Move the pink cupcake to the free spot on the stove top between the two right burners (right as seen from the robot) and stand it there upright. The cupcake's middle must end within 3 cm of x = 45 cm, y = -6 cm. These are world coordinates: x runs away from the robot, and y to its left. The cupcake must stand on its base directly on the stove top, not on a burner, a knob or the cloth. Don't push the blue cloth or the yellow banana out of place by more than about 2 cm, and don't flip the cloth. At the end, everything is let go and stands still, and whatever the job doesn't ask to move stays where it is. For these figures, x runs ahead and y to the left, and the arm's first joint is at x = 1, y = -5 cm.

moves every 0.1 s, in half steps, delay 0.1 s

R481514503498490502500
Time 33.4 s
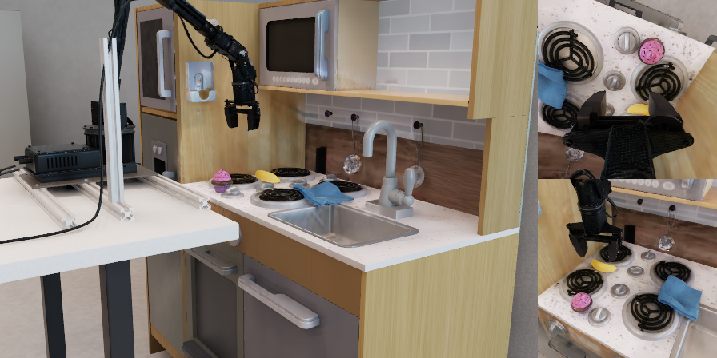C512 R485542580506599509421499561051

R472528508494480499500
R460544512494476501500
R459552516496476501500
R472542510496482501500
R481540507494484501500
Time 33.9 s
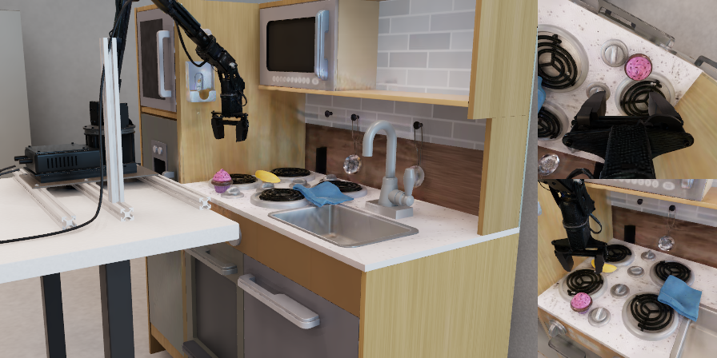C512 R477550581502600506413499550051

R489540508496486499500
R489542506496486499500
R493534505498488500500
R497524504498490498500
R504520503498492498500
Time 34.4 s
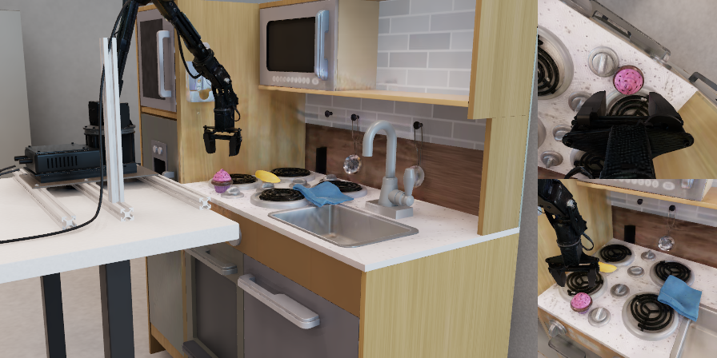C512 R473558582499600503409498542051

R504520503498490498500
R506520503498490498500
R505518505498490498500
R506518503498490498500
R508518503498490498500
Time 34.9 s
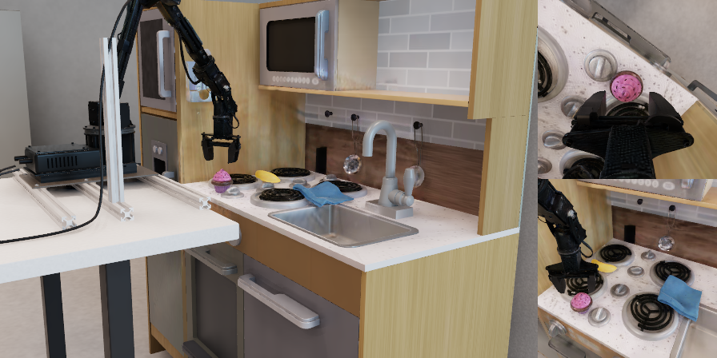C512 R472562582498600500407498536051

R507514505500492498500
R507508505
R507504505
R509502506
R509502506
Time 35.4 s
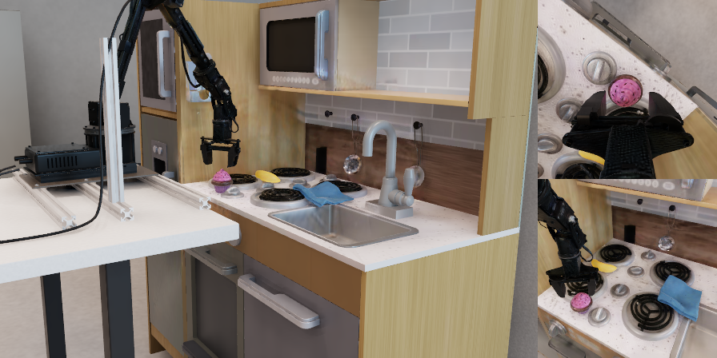C512 R472564582497600499406498533051

R507502505
R507502505
R506502503
R504502501
hold
hold
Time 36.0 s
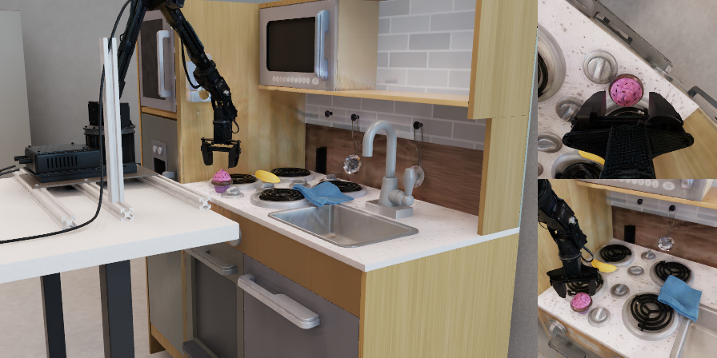C512 R472565582498600499405498532051

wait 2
R502512502
R502522502
R502524500
R502518500
R502514500
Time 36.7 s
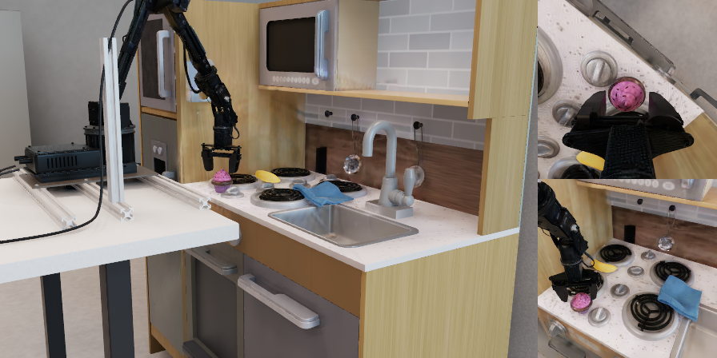C512 R472569582498600499405498532051

R502514500
R502514500
R502514500
R502512500
R502508500500502500494
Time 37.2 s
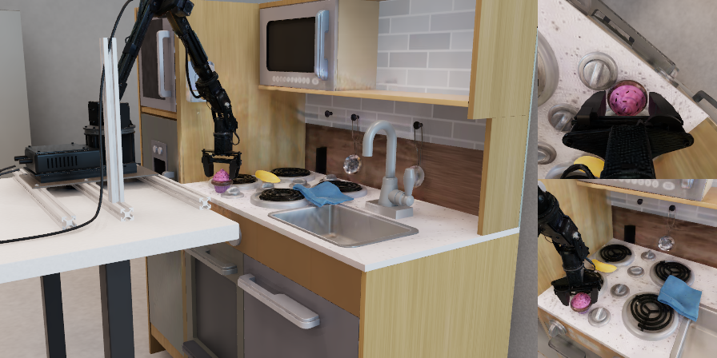C512 R472572582498600499405498532051

R504502503500502500494
R502500502500500500488
R502500500500500500488
R502500500500502500488
R500500500500502500488
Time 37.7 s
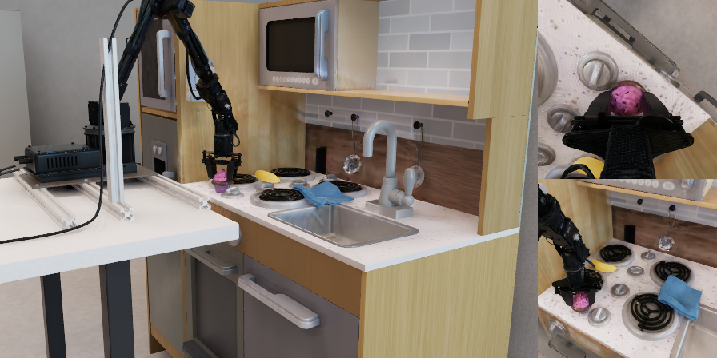C512 R472573582498600499405499532037

R500500500500500500494
R508470501500500500494
R514442500500500500494
R550430502502502498504
R582432505
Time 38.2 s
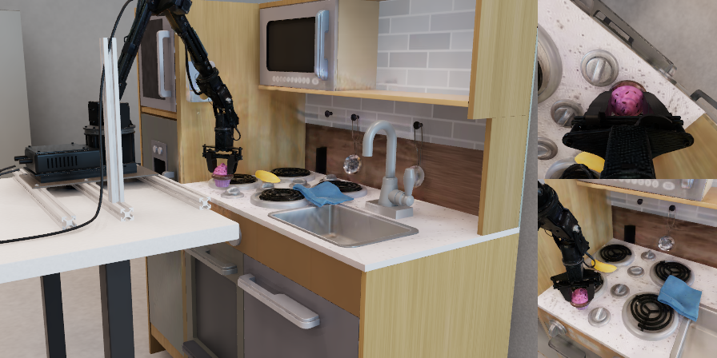C512 R474567583497600498405498530037

R594458497
R586476492
R577488490
R572498491
R576502492
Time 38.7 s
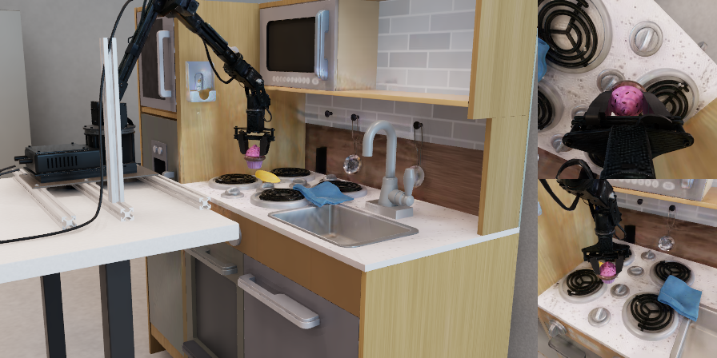C512 R493558585499600501405499530037

R574504492
R569510489
R558514489
R548516489
R538514490
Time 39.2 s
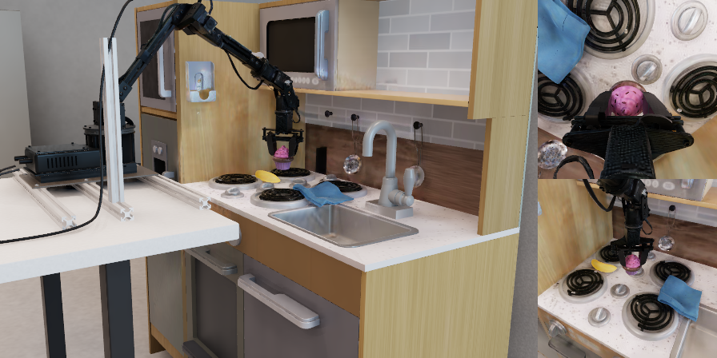C512 R509559586500600501405499531037

R532512491
R522508489
R512510490
R509512491
R509514493
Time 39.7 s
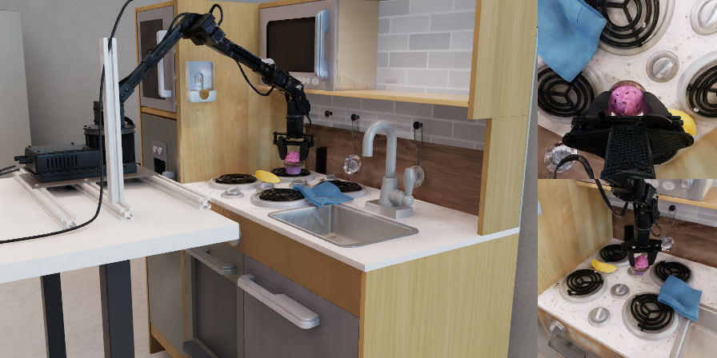C512 R515562586499600501405499531037

R509514493
R508514491
R508514491
R508506491
R505502493
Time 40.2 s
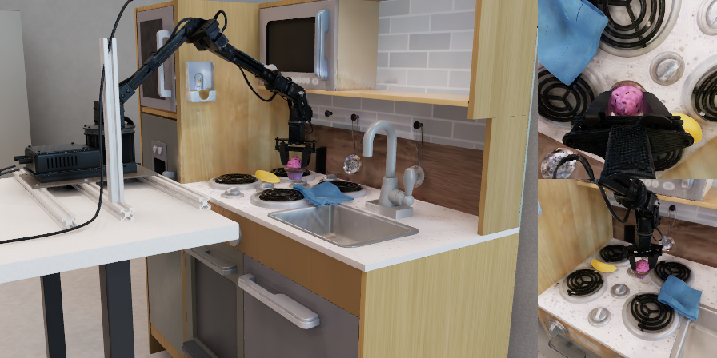C512 R516565586498600500405498531037

R505498493
R503500492
R503500492
R503498492
R503500494
R503498496
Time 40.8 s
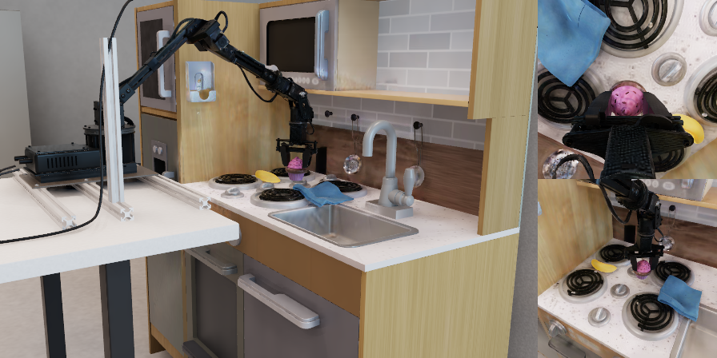C512 R516566585498600501405498531037

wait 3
R501510496
R499522494
R499524492
R499522494
R499520496
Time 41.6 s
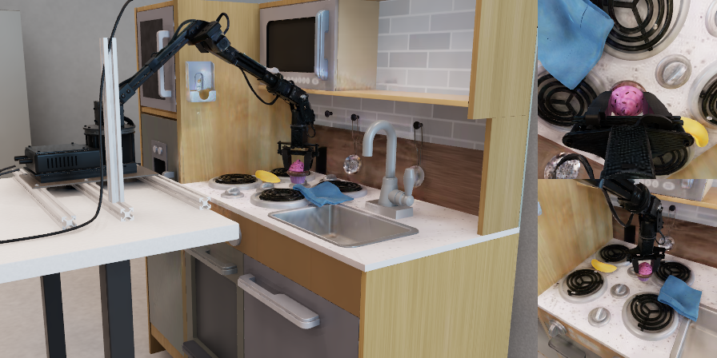C512 R517568584499600501405499531037

R499520496
R498518498
R498518498
R498512500500500500514
R500510500500500500514
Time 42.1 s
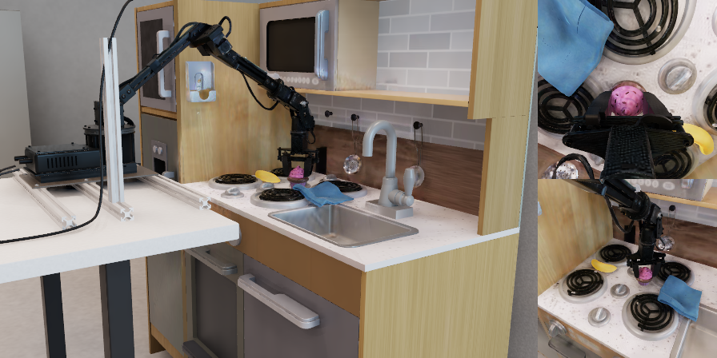C512 R517571584499600501405499531039

R500506500500500500509
R500504500
R500504500
hold
hold
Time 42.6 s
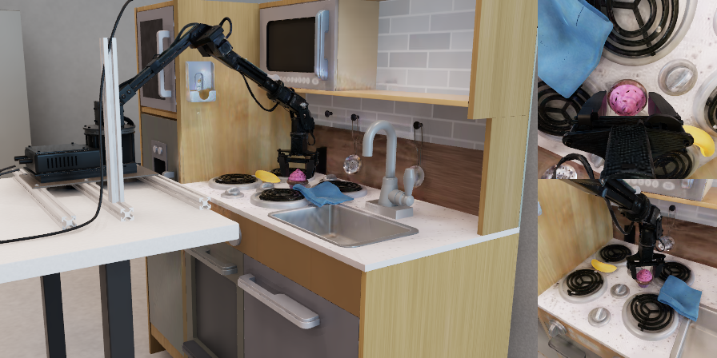C512 R517572584499600501405499531049

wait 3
R498472500
R500444500
R480420487
R462404474
R471436479
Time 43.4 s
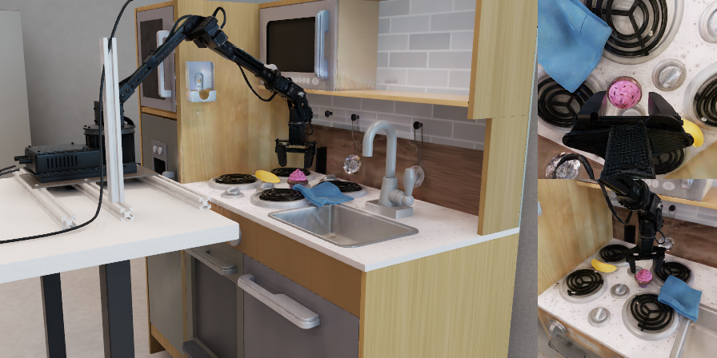C512 R515563582499600501405499531049

R491470494
R496492497
R494498497
R496498497
R496498497
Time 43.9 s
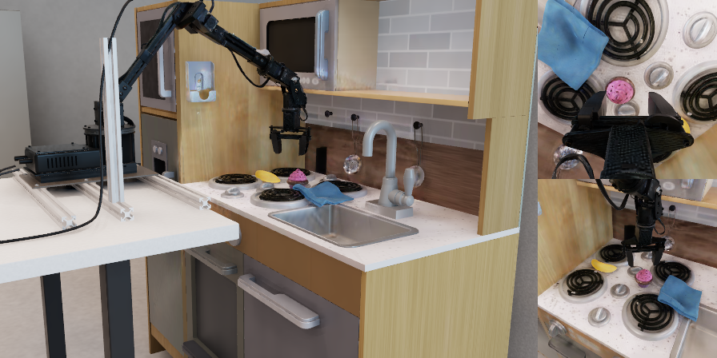C512 R513557581500600502405500531049

hold
hold
hold
hold
hold
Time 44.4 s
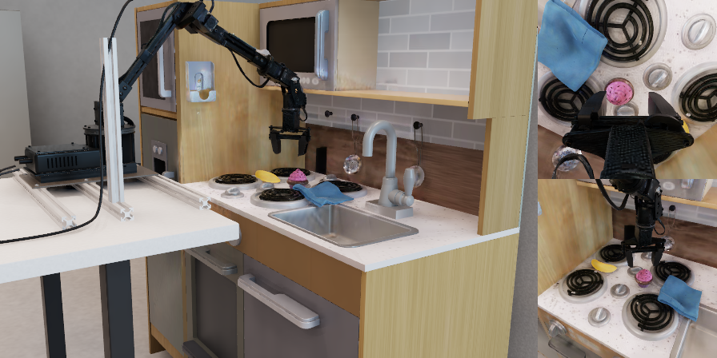C512 R512557580500600501405499531049

hold
hold
hold
hold
hold
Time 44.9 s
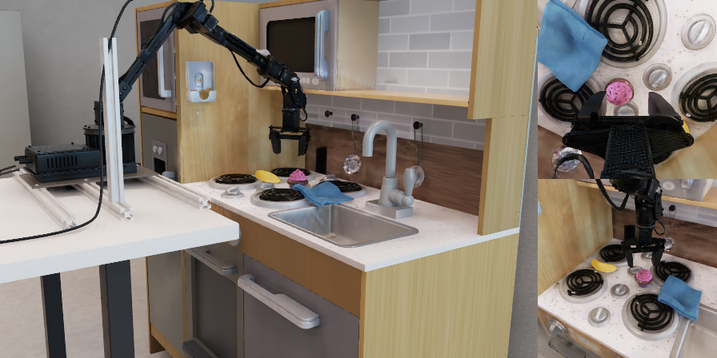C512 R512557580500600501405499531049

hold
hold
hold
hold
hold
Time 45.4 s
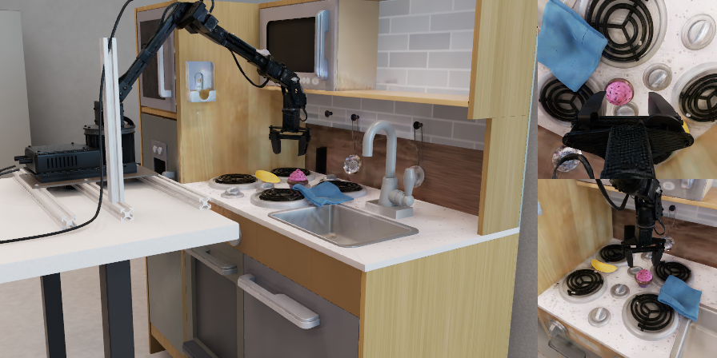C512 R512557580500600501405499531049

done
